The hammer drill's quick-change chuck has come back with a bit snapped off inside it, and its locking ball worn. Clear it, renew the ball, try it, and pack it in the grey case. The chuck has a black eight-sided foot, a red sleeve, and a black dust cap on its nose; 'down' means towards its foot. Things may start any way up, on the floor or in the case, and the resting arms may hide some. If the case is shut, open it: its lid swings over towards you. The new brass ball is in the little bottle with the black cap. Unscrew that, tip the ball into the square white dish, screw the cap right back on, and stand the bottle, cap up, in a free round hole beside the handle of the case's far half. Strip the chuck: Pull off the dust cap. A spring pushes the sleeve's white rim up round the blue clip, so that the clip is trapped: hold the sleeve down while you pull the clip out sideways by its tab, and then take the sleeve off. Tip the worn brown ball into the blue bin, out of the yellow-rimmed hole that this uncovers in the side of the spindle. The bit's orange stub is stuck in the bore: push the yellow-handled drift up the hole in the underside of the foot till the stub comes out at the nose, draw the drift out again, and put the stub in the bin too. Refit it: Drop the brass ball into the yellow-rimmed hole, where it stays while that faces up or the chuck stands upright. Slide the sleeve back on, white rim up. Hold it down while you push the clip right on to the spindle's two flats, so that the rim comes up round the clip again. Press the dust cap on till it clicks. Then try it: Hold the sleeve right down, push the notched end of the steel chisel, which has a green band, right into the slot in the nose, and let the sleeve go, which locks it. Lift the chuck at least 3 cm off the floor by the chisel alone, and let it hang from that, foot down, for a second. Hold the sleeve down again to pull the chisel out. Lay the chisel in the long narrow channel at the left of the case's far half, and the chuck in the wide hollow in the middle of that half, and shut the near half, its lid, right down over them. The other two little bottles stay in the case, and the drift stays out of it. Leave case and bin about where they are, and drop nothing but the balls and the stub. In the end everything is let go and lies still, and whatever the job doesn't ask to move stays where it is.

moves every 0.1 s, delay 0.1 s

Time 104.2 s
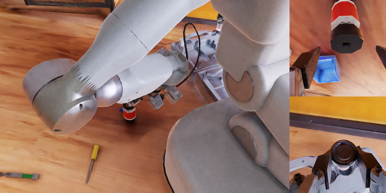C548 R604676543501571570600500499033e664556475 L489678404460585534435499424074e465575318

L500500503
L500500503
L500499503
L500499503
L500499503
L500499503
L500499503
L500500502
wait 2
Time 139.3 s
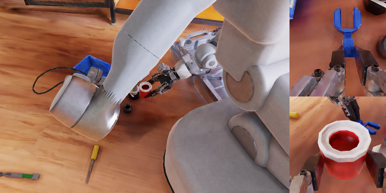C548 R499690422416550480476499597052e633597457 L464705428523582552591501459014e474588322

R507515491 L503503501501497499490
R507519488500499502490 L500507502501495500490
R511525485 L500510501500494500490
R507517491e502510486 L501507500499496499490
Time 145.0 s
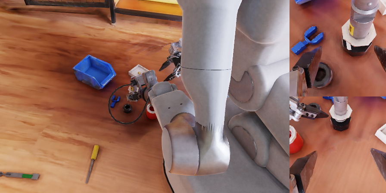C548 R519688449429569486480499598074e648586464 L488699434462567563587504549070e526601309

R500495509 L506507505502497499500e495505507
R500495506 L504505504501497499500e489504506
R500496507499501500500 L503505504501498500500
R501496508 L504505506502497500500
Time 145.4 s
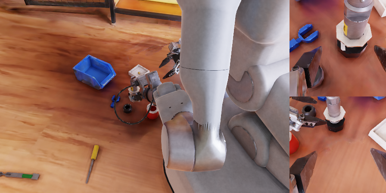C548 R519686452429570487482500598074e649585464 L490701437459565563584502554070e526603312

R501497507500501499500 L504506503501497500500
R501498505 L504504502e491502504
R500498502 L501503500e487500501
L501502501
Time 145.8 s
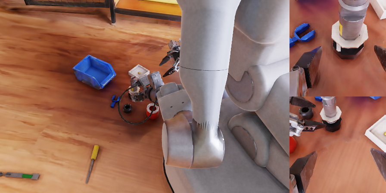C548 R519686454430570488483500598074e649585465 L491702438457565563583501556070e526604313

L502502500
hold
hold
hold
hold
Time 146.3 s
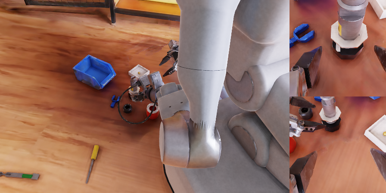C548 R519685454430570488483500599074e649584465 L491702438457565563583501556070e524605314

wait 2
L500503503498501499500
L500507506497502498500
L495511511
L492514511501500501500e485507515
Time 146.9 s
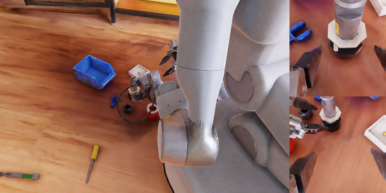C548 R519685454430570488483500599074e649584465 L491705440459567562584501554070e522606316

L493514509e485506514
L496512506
L496509506
L497507505501500501500
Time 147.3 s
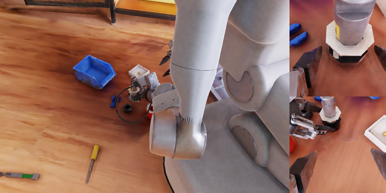C548 R519685454430570488483500599074e649584465 L488710443458566562584502555070e519608321

L498506505
L500507504e490502508
L498506505e488502508
L497505505500500501500
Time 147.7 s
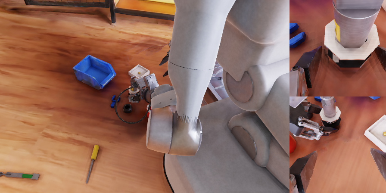C548 R519685454430570488483500599074e649584465 L487712445457565563583501555070e517609324

L499504502
L501502501
L502500501e496500501
L502500501e495500501
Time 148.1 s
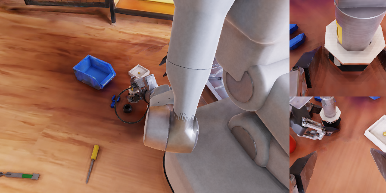C548 R519685454430570488483500599074e649584465 L486713445457565563583502556070e516610325

hold
hold
hold
hold
L499500500500500500460
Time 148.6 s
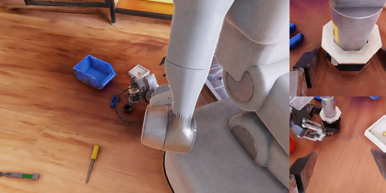C548 R519685454430570488483500599074e649584465 L487713446457565563583502555070e515610325

L499500500500500500460
L500499500500500500460
L500499500500500500460
L500500500500500500460
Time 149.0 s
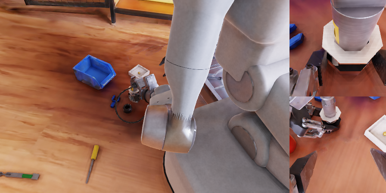C548 R519685454430570488483500599074e649584465 L486713446457565563583502556052e515610325

L500500500500500500460
L499476501497500505490
L497453502493500509490
L490452517495500505490
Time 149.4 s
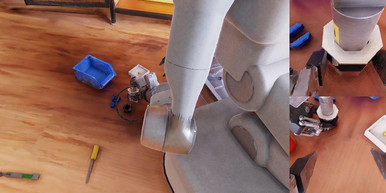C548 R519685454430570488483500599074e649584465 L485710443453567558583509556052e514609325

L482464529496500500490
L472473527495499499490
L468476529496498498490
L469481530496498497490
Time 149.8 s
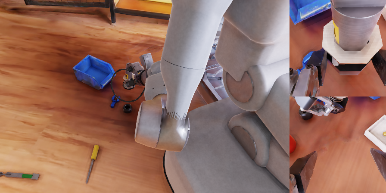C548 R519685454430570488483500599074e649584465 L478699451454574549583515554052e510610329

L467484530496498497490
L477488521e480501520
L477489519498499498490e476499521
L475492521494499496490
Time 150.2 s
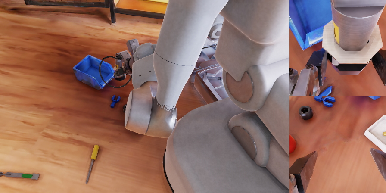C548 R519685454430570488483500599074e649584465 L469696458457580543582514555052e503611339

L468486529495498496490
L475487522e478497524
L479490520498499497490e473493523
L476493520495500496490
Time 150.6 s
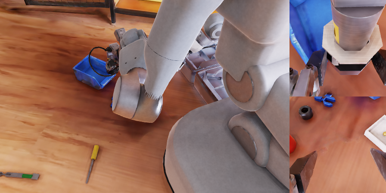C548 R519685454430570488483500599074e649584465 L461694466462585536582513555052e494610350

L468487527496499496490
L475488520e462481526
L482491515503500495490
L491496514508501487490
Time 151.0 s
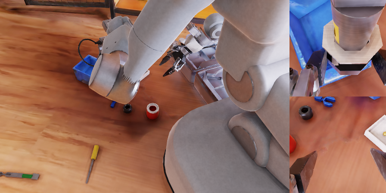C548 R519685454430570488483500599074e649584465 L452691473467588534582509556052e482604358

L488494511511500486490e472480491
L486493509512499487490e471477488
L492496508512501488490
L496497507512501487490
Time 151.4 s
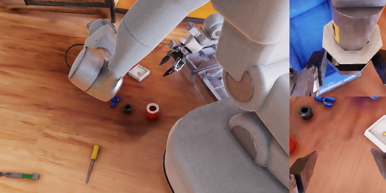C548 R519685454430570488483500599074e649584465 L450690478489586549582480554052e472597355

L495497506512500486490
L492497506512500486490e485486497
L491497506512500486490e486487501
L491497506512500487490
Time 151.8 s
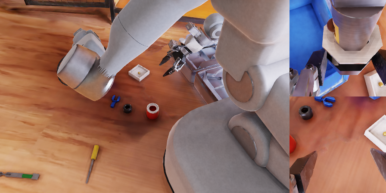C548 R519685454430570488483500599074e649584465 L450690480508577564575454547052e468593353

L493497507512500486490
L494498507512500486490
L494498509512500486490
L494499508512500486490
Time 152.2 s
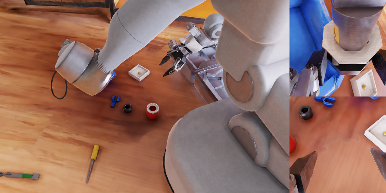C548 R519685454430570488483500599074e649584465 L449689482522563574565434537052e467593357

L494499505507499493490
L494500502
L500496504
L501495505
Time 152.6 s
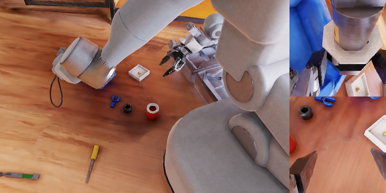C548 R519685454430570488483500599074e649584465 L447690482526556579559426533052e469594363

L501495505
L501495505
L501495505
L501494505
L502494505
L502494505
L502494505
L502494505
L502494505
L502495505
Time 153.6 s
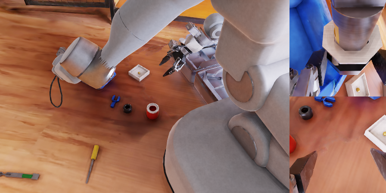C548 R519685454430570488483500599074e649584465 L447689483527555579559426532052e469594363

L501497503
L501498502
L501498502
L501498502
L500499502
L500499502
hold
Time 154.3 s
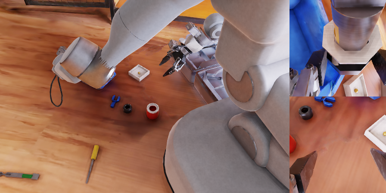C548 R519685454430570488483500599074e649584465 L447689483527555579559425532052e469594362

hold
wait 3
L505499486498498507490
L509499472496496514490
L522499466496498515490
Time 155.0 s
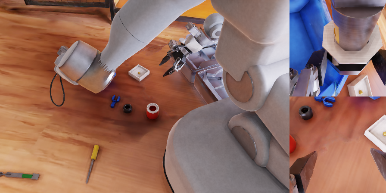C548 R519685454430570488483500599074e649584465 L446689480519559579563431536052e469594356

L531499472497498515490
L526497485499499509490
L526500486498500508490
L522504482497498513490
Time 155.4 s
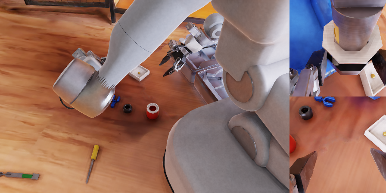C548 R519685454430570488483500599074e649584465 L454690470505564576573446541052e470592338

L526505482497499510490
L533507484497500509490
L531508485497499512490
L536509485497499510490
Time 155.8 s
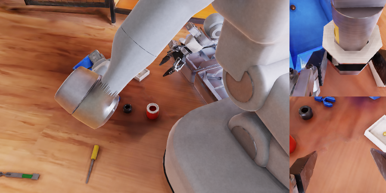C548 R519685454430570488483500599074e649584465 L463693462488568573581464546052e474593331

L537511485496499510490e520512490
L534512486496499511490e523514493
L534512487497499510490
L532514488497499510490
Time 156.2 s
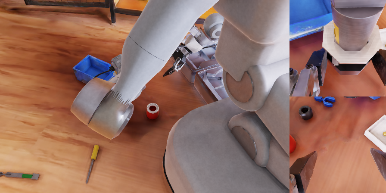C548 R519685454430570488483500599074e649584465 L476698457476568569585480550052e482598329

L532516489497499511490
L531517490497500510490
L520513491497500506490
L510513493498499504490
